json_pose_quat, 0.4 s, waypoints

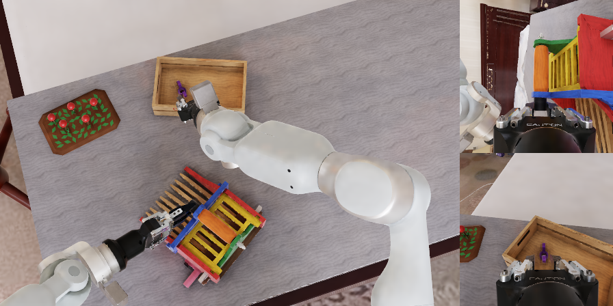R 762 -32 160, 68 17 -71, 22 -97 -2, 29. L 483 18 212, 36 -91 -23, -15 19 -97, 23. Camera 164 15 1458, 32 -8 -95, -25 -97 0
{"right": {"position": [0.762, -0.032, 0.160], "rotation": [0.053, -0.919, -0.099, -0.377], "gripper": 0.029}, "left": {"position": [0.483, 0.018, 0.212], "rotation": [0.095, -0.173, 0.765, -0.613], "gripper": 0.023}}

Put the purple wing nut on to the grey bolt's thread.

{"right": {"position": [0.773, -0.031, 0.152], "rotation": [0.041, -0.919, -0.098, -0.381], "gripper": 0.028}, "left": {"gripper": 0.000}}
